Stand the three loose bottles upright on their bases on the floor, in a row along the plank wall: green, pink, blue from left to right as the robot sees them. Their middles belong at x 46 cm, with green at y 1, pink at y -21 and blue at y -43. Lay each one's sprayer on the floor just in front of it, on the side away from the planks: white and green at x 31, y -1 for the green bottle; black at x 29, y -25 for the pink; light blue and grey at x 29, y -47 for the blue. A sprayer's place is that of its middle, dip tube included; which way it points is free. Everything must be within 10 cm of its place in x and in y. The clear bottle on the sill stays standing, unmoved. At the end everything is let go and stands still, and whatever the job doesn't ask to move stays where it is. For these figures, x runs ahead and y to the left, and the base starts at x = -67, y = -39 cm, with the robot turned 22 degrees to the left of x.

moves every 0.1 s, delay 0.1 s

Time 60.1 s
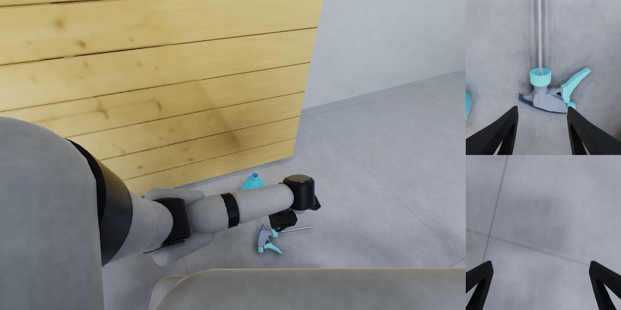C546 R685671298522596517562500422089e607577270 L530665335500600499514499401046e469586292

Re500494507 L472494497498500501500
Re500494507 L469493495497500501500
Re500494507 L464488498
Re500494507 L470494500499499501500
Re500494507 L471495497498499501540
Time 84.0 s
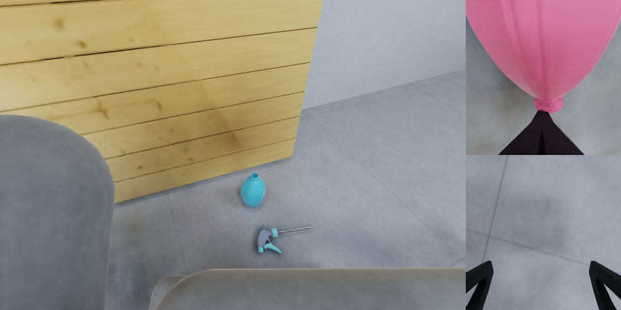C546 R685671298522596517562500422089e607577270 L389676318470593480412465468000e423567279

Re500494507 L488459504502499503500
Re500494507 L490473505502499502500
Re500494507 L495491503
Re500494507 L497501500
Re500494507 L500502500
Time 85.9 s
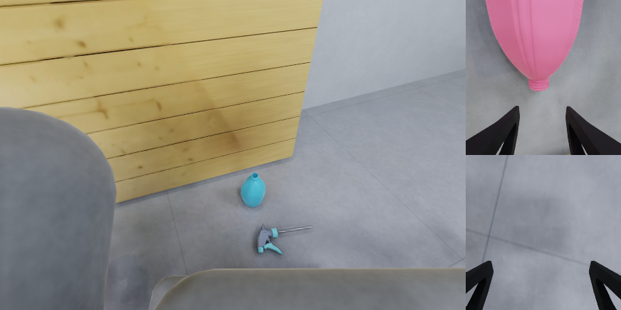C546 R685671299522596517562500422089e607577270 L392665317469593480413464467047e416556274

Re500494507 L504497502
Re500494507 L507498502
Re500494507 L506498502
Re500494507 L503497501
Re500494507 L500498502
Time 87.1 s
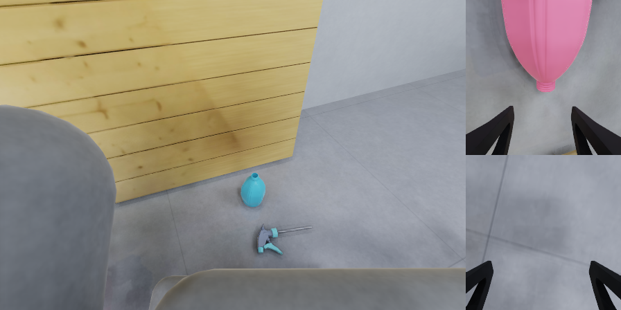C546 R685671299522596517562500422089e607577270 L396664316469593479413463466053e415554273

Re500494507 L498500503
Re500494507 L499500503
Re500494507 L499500502
Re500494507 L499499503
Re500494507 L499499503
L492513500501499500500
L486526498
Re500494507 L489522497
Re500494507 L500527490
Re500494507 L499530491
Re500494507 L496526491
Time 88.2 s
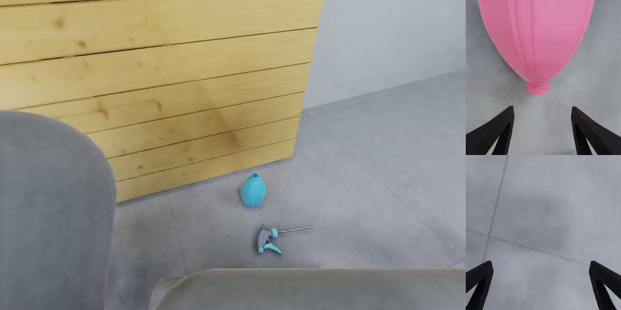C546 R685671298522596517562500422089e607577270 L389671318467593481414463464053e417560275

Re500494507 L499520490
Re500494507 L501515494
Re500494507 L501513496
Re500494507 L501509494499499499494
Re500494507 L502507494499499499494
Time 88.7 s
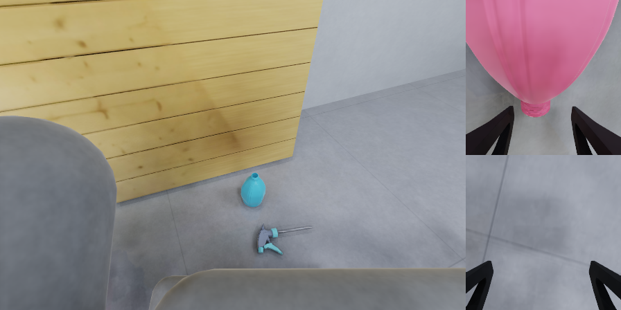C546 R685671299522596517562500422089e607577270 L387677316467593481415462464052e420566276

Re500494507 L502505496500499499488
Re500494507 L501504497500500499488
Re500494507 L501504496500500499488
Re500494507 L502504497500499499488
Re500494507 L502505497499500500488
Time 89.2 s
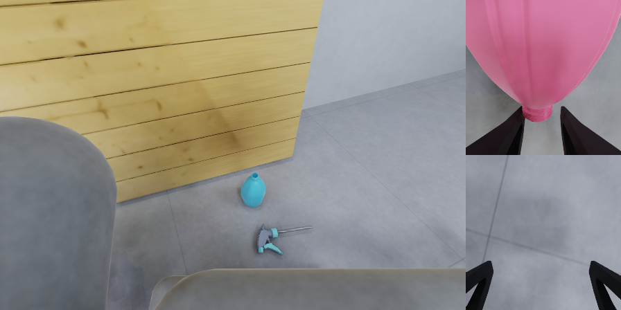C546 R685671299522596517562500422089e607577270 L388677316468593481414463464030e420566276

Re500494507 L502505496499500500488
Re500494507 L500504496500499500488
Re500494507 L500504496500499500494
Re500494507 L501504496499500499489
Re500494507 L501504497499500499494
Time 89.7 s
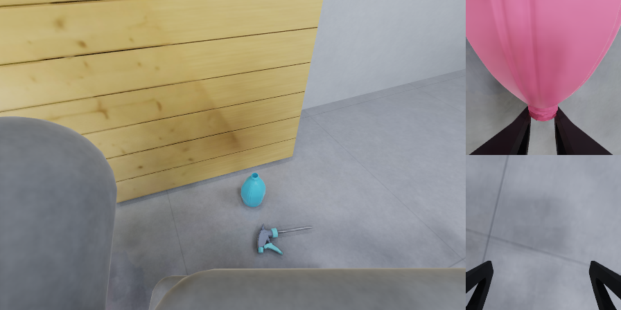C546 R685671299522596517562500422089e607577270 L388677316468593481414463464022e420566276

Re500494507 L501504497500500500494
Re500494507 L501490497500500500494
Re500494507 L501477497500500500504
Re500494507 L494466497
Re500494507 L489459505
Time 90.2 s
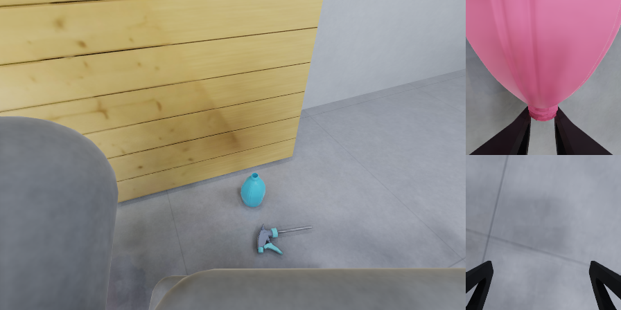C546 R685671299522596517562500422089e607577270 L391674312470593478413464466022e418563274

Re500494507 L491473507
Re500494507 L495491504
Re500494507 L497501499
Re500494507 L500502499
Re500494507 L500502499
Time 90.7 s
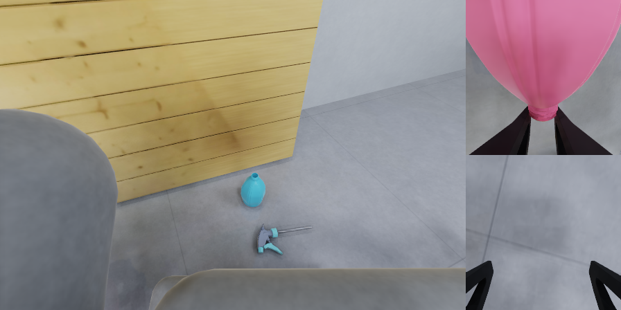C546 R685671299522596517562500422089e607577270 L388664314469593480414463464022e414554271

Re500494507 L499502500
Re500494507 L499502500
Re500494507 L499502501
Re500494507 L499502501
Re500494507
Re500494507 L500502500
Re500494507 L500502500
Re500494507
L505490511508501502500
L511479522515502504500
Re500494507 L514472527518504504500
Re500494507 L506469529519504505500
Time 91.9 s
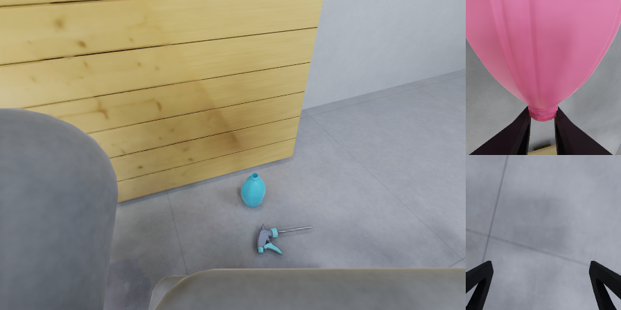C546 R685671299522596517562500422089e607577270 L394662319467594492414466463022e412549268

Re500494507 L507473528519505504500
Re500494507 L512479525518506503500
Re500494507 L516482526518507502500
Re500494507 L517482526517508502500
Re500494507 L518483525517509501500
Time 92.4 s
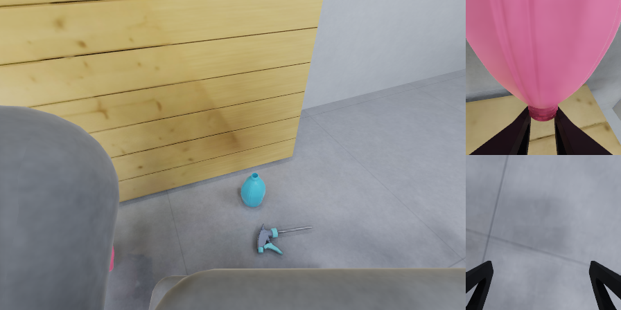C546 R685671299522596517562500422089e607577270 L401651332462589525412474461022e410540262

Re500494507 L519485524517510500500
Re500494507 L521488522517510500500
Re500494507 L522490520516510500500
Re500494507 L526495516515511498500
Re500494507 L526498513514512498500
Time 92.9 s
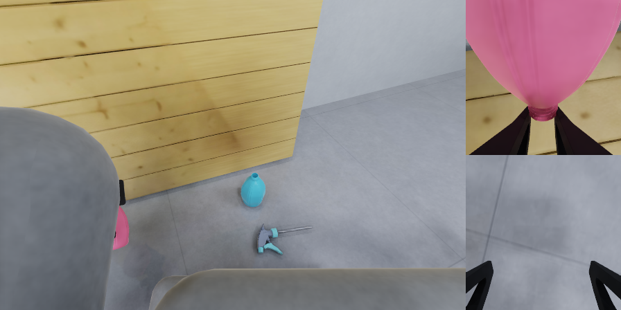C546 R685671299522596517562500422089e607577270 L411642346469576558406484470022e409539260

Re500494507 L527499512513512498500
Re500494507 L529498513514512497500
Re500494507 L532499512514513496500
Re500494507 L533502509513513496500
Re500494507 L531504507512513497500
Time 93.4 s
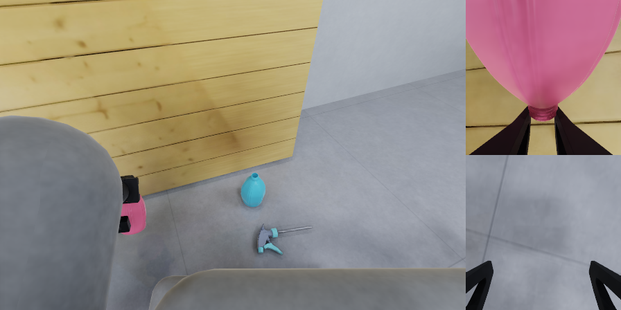C546 R685671299522596517562500422089e607577270 L424637354486558580401493488022e409544260

Re500494507 L531503507512513497500
Re500494507 L532503506513514496500
Re500494507 L532502506513514496500
Re500494507 L532504504512514496500
Re500494507 L533505502512514495500
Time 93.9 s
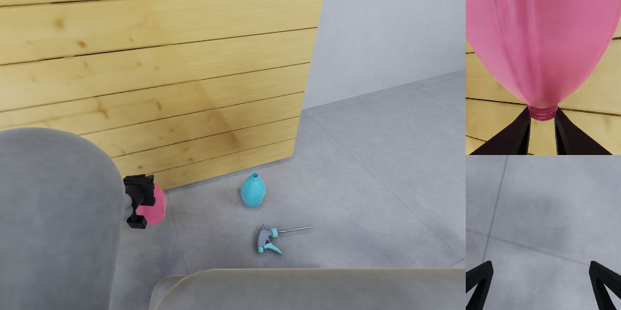C546 R685671299522596517562500422089e607577270 L438637358509538592401498510022e411554262

Re500494507 L533505501513514495500
Re500494507 L533506499512514495500
Re500494507 L534508497512514495500
Re500494507 L533508497512514494500
Re500494507 L533510495511514494500e522530514
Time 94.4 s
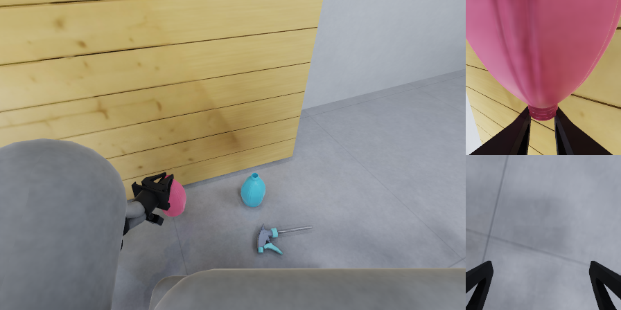C546 R685671299522596517562500422089e607577270 L453637359533515593406499534022e416568264

Re500494507 L532511494511514495500e526529517
Re500494507 L525515496508510497500
Re500494507 L514509506508505497500
Re500494507 L509514500503503498500
Re500494507 L507520493e515510509
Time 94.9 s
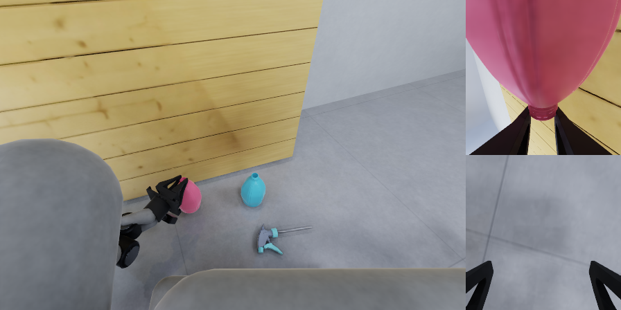C546 R685671298522596517562500422089e607577270 L462642359548499587413498548022e426581269

Re500494507 L504514495e513504511
Re500494507 L503508500
Re500494507 L500499507501500500533
Re500494507 L500499503500500500533
Re500494507 L499499502500500500524
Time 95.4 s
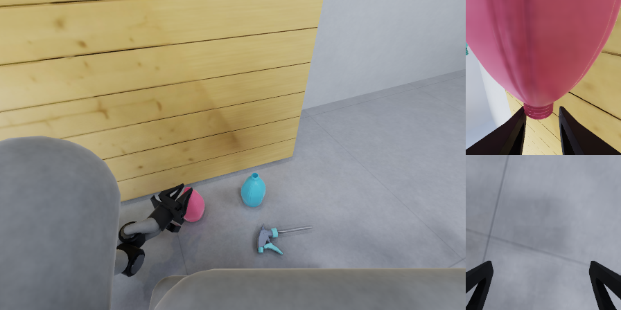C546 R685671299522596517562500422089e607577270 L464648356550500587413499550040e430584272

Re500494507 L499499503501500500505
Re500494507 L500499503
Re500494507
Re500494507
Re500494507 L497489496
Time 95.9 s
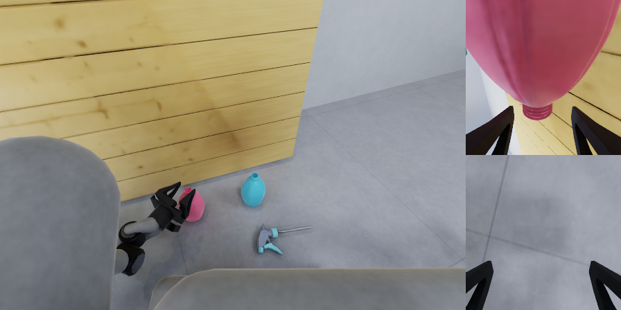C546 R685671299522596517562500422089e607577270 L464648356550499587413499550053e430583272

Re500494507 L494478491
Re500494507 L490471490e479464503
Re500494507 L484469491e482462506
Re500494507 L489478499
Re500494507 L493486505
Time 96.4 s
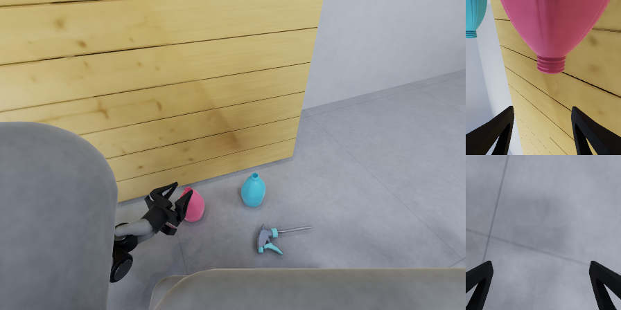C546 R685671299522596517562500422089e607577270 L463639351551501586414500551053e424573272

Re500494507 L497497503
Re500494507
Re500494507
L487504493495493499500
L474507486490487499500
Re500494507 L466510479487485500494
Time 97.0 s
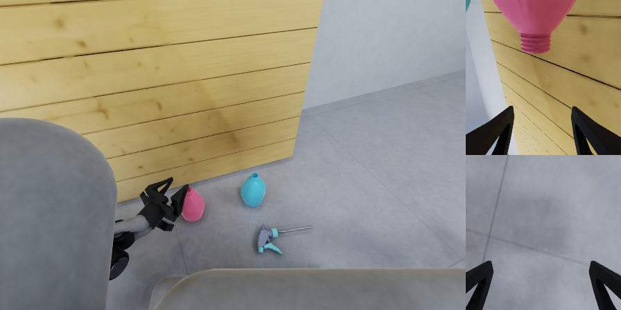C546 R685671298522596517562500422089e607577270 L460637351545501589411503545053e422569271

Re500494507 L461510481487484501494
Re500494507 L463508481487484500495e490476494
Re500494507 L467509480487485499500e492478495
Re500494507 L480503490493492500500
Re500494507 L478500492494491500500
